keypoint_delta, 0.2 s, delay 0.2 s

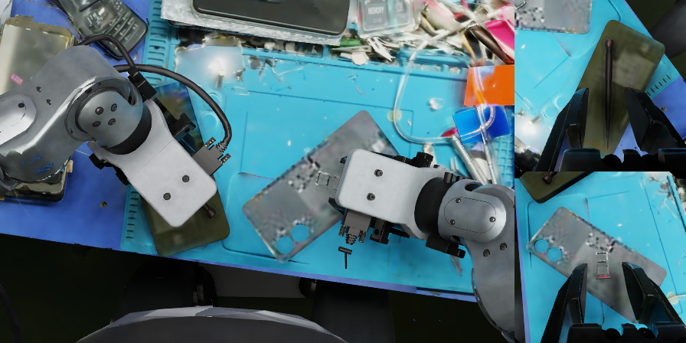R 101 666 1, -60 78 19, 32 1 95, 34. L -65 655 13, 29 90 -33, -74 0 -67, 35. Camera 697, 2 100 2, 100 -2 0

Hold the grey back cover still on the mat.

R500522502502500498496500491 L496521500501500505496500498
